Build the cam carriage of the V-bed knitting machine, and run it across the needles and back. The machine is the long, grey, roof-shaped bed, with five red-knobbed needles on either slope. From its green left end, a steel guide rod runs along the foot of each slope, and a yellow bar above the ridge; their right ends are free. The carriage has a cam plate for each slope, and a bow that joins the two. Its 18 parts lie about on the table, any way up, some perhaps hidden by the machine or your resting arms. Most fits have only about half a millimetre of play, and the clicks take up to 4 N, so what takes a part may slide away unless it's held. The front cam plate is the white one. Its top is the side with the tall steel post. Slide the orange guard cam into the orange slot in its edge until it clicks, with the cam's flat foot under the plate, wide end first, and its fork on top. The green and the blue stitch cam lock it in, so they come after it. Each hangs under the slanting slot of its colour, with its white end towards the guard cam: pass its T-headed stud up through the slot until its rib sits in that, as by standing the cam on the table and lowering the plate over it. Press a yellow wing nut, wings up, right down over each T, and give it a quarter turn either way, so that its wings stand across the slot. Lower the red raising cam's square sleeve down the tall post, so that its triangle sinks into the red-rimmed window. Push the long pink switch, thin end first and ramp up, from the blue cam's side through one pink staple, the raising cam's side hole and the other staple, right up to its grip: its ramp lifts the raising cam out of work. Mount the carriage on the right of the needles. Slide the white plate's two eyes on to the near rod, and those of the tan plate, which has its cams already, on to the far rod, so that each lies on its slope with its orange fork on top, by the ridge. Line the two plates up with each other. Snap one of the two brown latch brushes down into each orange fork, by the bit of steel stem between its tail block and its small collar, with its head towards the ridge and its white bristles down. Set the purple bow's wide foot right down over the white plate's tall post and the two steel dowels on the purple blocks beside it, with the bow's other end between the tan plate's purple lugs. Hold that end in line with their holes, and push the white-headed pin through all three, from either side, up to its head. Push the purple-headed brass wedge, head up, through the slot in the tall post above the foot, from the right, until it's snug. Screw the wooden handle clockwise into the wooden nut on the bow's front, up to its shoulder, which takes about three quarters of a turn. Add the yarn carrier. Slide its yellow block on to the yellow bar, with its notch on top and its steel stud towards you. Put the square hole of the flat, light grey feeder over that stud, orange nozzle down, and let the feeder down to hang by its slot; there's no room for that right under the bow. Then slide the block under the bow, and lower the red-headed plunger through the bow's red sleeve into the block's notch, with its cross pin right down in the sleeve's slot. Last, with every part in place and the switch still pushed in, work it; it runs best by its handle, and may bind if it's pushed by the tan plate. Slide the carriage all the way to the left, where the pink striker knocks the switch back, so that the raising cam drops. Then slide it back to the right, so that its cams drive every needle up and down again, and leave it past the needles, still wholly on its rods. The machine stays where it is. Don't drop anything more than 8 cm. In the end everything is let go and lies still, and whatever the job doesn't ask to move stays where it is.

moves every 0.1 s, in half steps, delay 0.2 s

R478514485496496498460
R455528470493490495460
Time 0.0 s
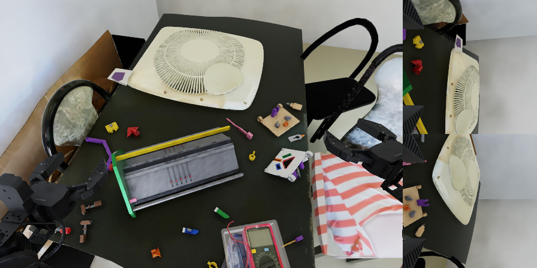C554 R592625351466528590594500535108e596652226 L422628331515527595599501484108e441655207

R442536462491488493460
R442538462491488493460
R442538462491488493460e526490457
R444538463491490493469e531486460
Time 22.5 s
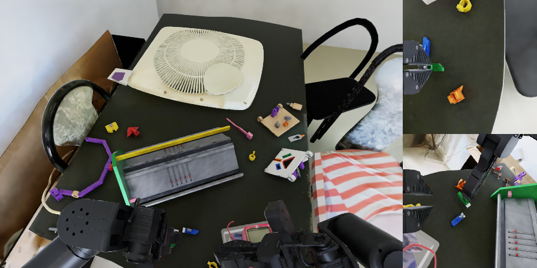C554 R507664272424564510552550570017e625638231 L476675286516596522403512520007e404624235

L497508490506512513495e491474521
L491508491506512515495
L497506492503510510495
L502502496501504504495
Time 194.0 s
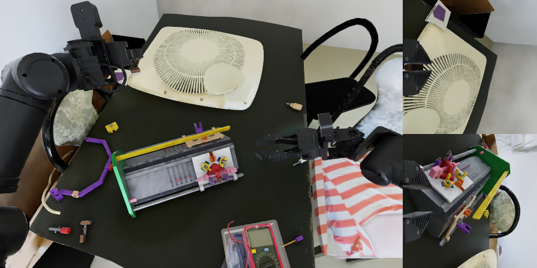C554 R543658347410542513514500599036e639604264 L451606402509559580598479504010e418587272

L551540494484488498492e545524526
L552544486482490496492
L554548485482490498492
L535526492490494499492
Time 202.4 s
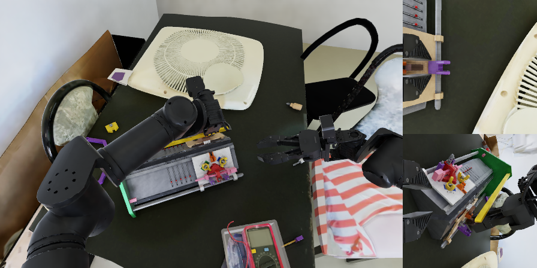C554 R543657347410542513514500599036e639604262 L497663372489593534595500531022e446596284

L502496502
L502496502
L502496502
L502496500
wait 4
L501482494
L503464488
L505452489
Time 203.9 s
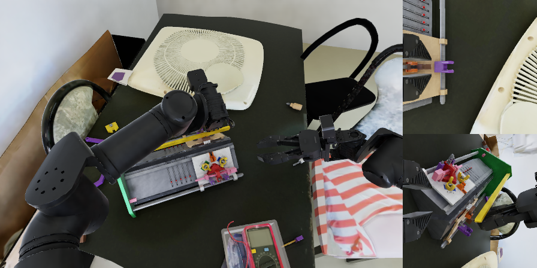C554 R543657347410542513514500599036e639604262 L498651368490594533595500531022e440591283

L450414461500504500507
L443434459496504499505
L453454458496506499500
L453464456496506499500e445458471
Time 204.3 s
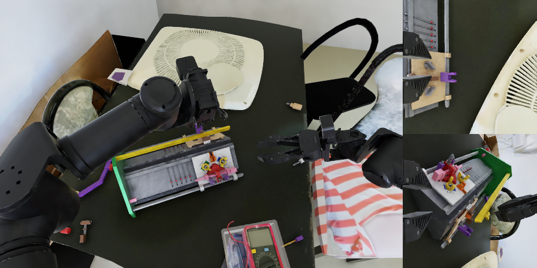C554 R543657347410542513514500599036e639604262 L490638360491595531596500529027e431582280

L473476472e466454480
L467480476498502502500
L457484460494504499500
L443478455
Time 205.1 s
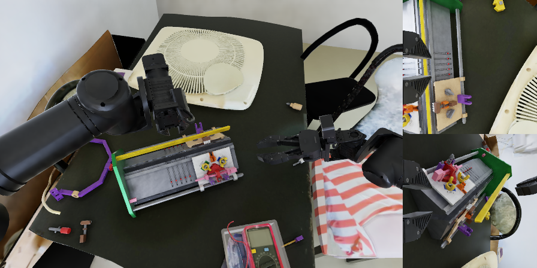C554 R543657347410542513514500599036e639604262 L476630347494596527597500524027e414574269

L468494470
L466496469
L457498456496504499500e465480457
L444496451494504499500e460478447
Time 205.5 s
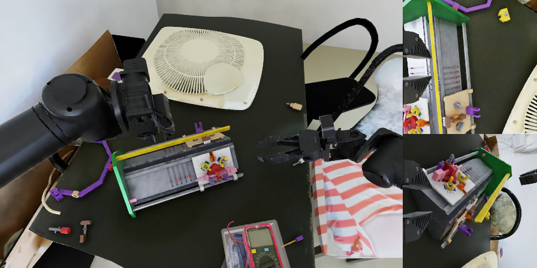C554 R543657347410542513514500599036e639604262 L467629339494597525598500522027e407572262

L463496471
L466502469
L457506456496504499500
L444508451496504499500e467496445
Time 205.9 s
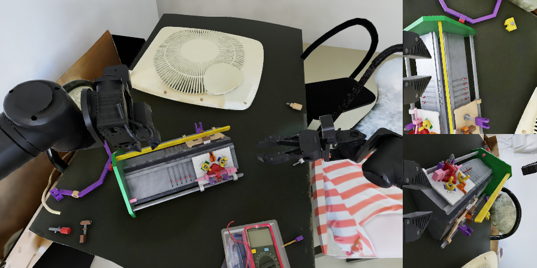C554 R543657347410542513514500599036e639604262 L458628330495597522598500520027e400570253

L468504470e480488465
L466506467496502499500
L457512456494504499500
L444516451
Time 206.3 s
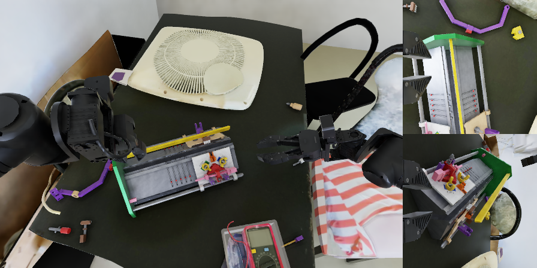C554 R543657347410542513514500599036e639604262 L451629324496598520599500517027e396570245

L468510470
L468512470498502500500
L457518460496504499500e483502456
L445522453494504499500e482506447
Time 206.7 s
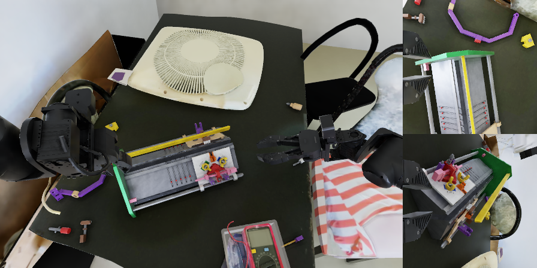C554 R543657347410542513514500599036e639604262 L443632316497598518599500516027e392573237

L468512470
L467518472
L458526462496502499500
L449534453494504497500
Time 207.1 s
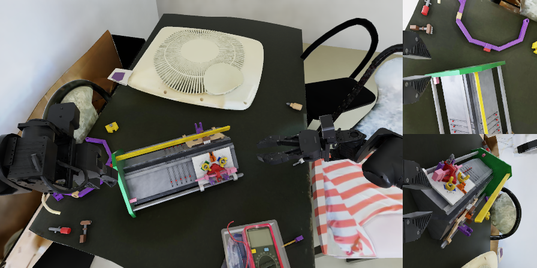C554 R543657347410542513514500599036e639604262 L433636308497599516599501513027e389575229

L469522472
L471526472496500499500
L464534465496502499500
L455544456494504497500
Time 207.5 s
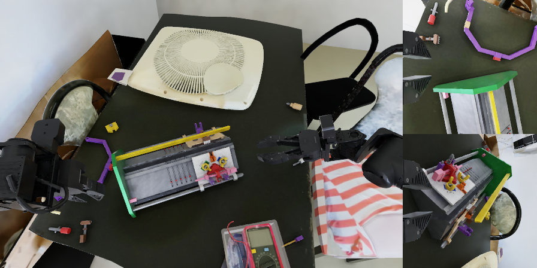C554 R543657347410542513514500599036e639604262 L425641301498599513599501511027e387579222

L473528472
L475532475496500499500
L468544470496502499500
L461556461494504497500
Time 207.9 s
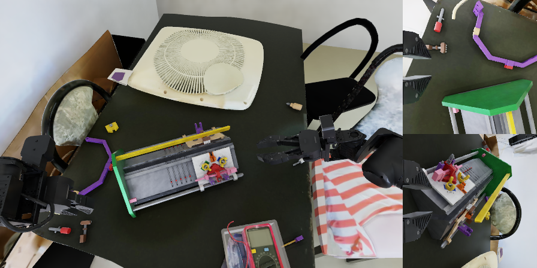C554 R543657347410542513514500599036e639604262 L420646296499599512600500510027e387582217

L477534477
L480538479496500499500
L477554477496502499500
L475562471494502499500
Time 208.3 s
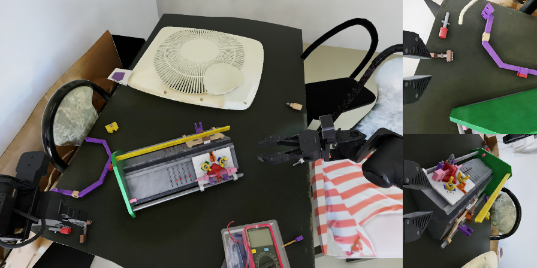C554 R543657347410542513514500599036e639604262 L413657291500600509600500507027e387585213

L484540480
L490534485
L491536489
L493536489
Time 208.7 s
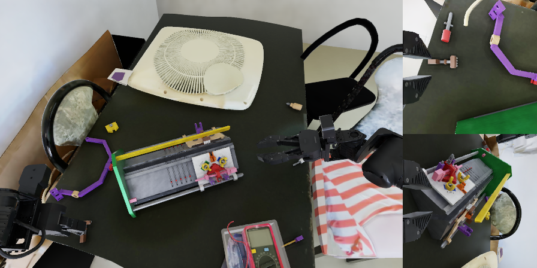C554 R543657347410542513514500599036e639604262 L410664288499600508600500506027e387586211

L495528493
L497522494
L499518494
L499518494
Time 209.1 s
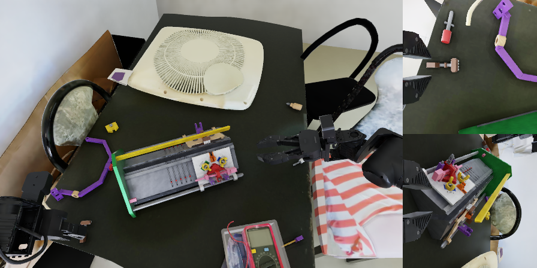C554 R543657347410542513514500599036e639604262 L409670286500600507600500506027e387587210

L497516496
L497516496
L497516496
L499512496
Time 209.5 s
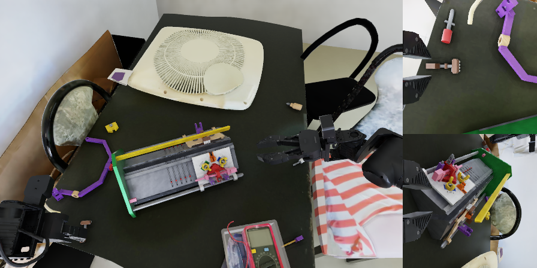C554 R543657347410542513514500599036e639604262 L408673285500600507600500506027e387588209

L500506498
hold
hold
hold
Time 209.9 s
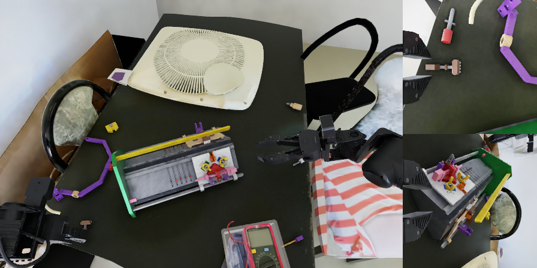C554 R543657347410542513514500599036e639604262 L408674285500600507600500506027e387588209

L500514500
L500524500
L502522498498502500500
L502518500
L500516502
L500514500
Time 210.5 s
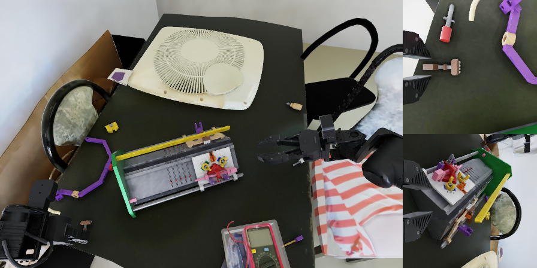C554 R543657347410542513514500599036e639604262 L408679285500600507600500506027e387588210

L500514500
L500514502
L502514500
L502508500
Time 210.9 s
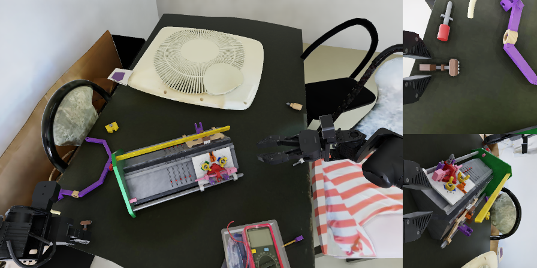C554 R543657347410542513514500599036e639604262 L408681285500600506600500506027e387588211

hold
hold
hold
hold
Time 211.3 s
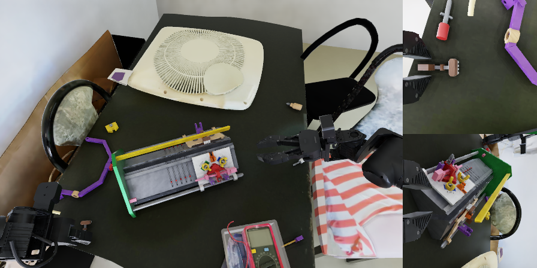C554 R543657347410542513514500599036e639604262 L408682285500600506600500506027e387588211

L500500500500500500473
L500500500500500500473
L500500500500500500481
L500500500500500500492
L500500500500500500492
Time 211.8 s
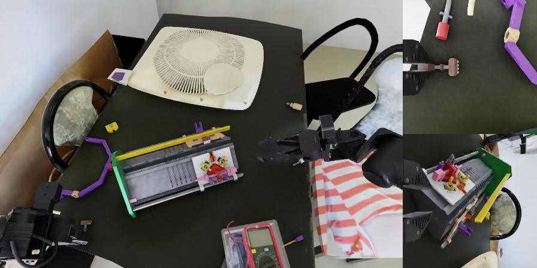C554 R543657347410542513514500599036e639604262 L408682285500600506600500506010e387588211

L500500500500500500492
L500482500
L500462500
L511426509
L522402517504500501491
L537396527508498501492
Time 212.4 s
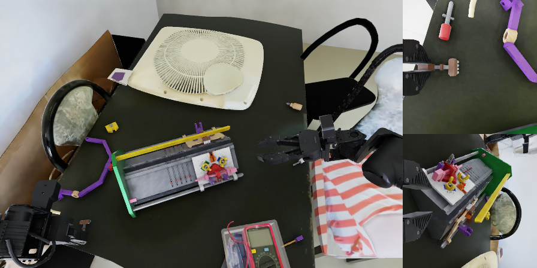C554 R543657347410542513514500599036e639604262 L410672285500600506600499506010e387587211

L551402531510496501492
L564414536510494501492
L574422540512496502492
L570440535510496503492
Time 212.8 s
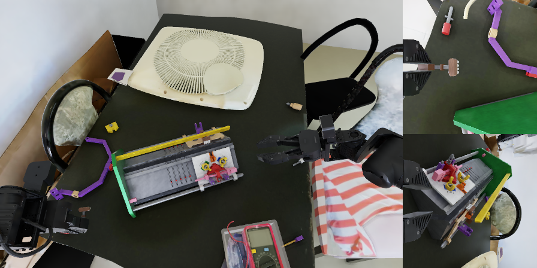C554 R543657347410542513514500599036e639604262 L419655291499599510600500510010e387585212

L563454530508496503491
L559462528506498501491
L538476517
L538480519506498503491
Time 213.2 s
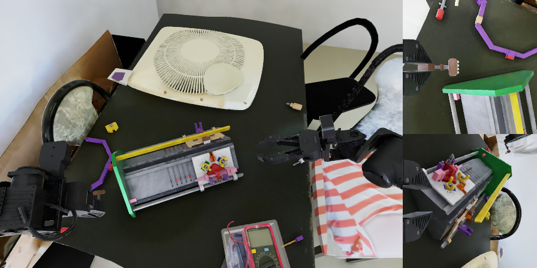C554 R543657347410542513514500599036e639604262 L433645297498599516599500513010e387582218

L551478527506496503491
L567474529506498501491
L540482519e506494529
L540486517504498501491e506496531
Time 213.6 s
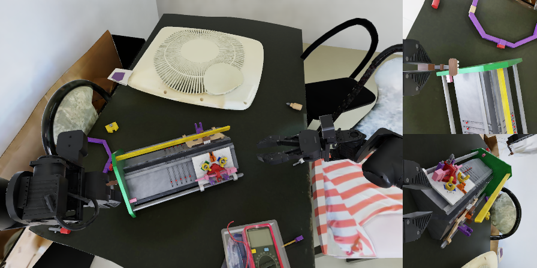C554 R543657347410542513514500599036e639604262 L442641302497598519599500515010e388579225

L553488525506496501491
L567484529506498503491
L542490517
L542494517504500501491
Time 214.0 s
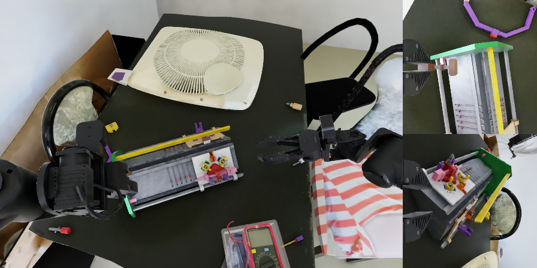C554 R543657347410542513514500599036e639604262 L453638307495597523598501518010e391576234

L555494527506496501491
L569494531506498501491
L542496517
L542500519504498501491e524474537
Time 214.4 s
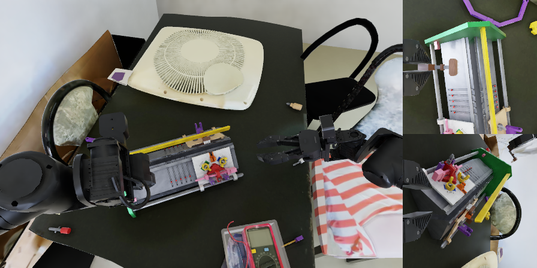C554 R543657347410542513514500599036e639604262 L464637312494596526598501519010e395572244

L555502527506496501491e536470553
L565502530506498503491
L540502519
L542506519504498501491
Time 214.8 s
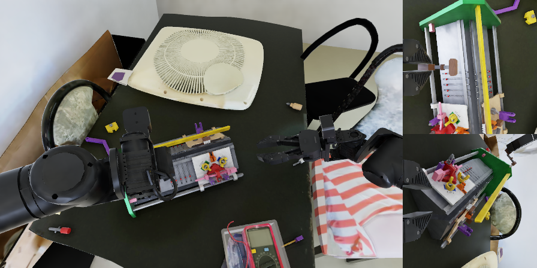C554 R543657347410542513514500599036e639604262 L474638317493596529598501521010e401568254

L553510529506494501491
L567514529506496501491
L542508519
L540512519504498501491
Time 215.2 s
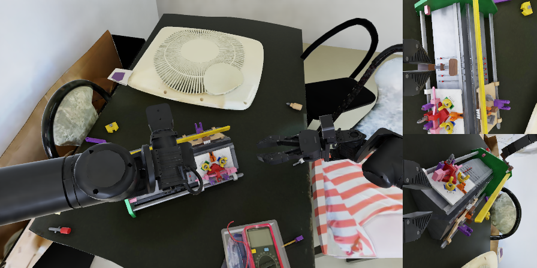C554 R543657347410542513514500599036e639604262 L484640322492594532597500524010e408567262

L551518529506496501491
L565526528506496503491e568498553
L538518517e546494532
L534524516504496502491
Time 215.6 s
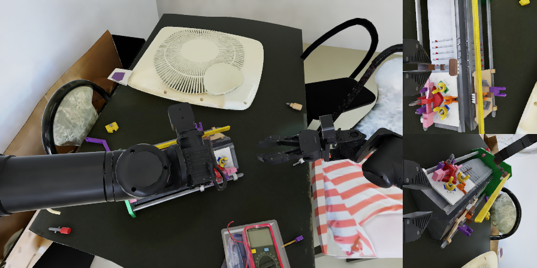C554 R543657347410542513514500599036e639604262 L494643327490593535596500527010e418567271

L541534525508494501491
L552542523506496501491
L530530514
L521528511502498500491
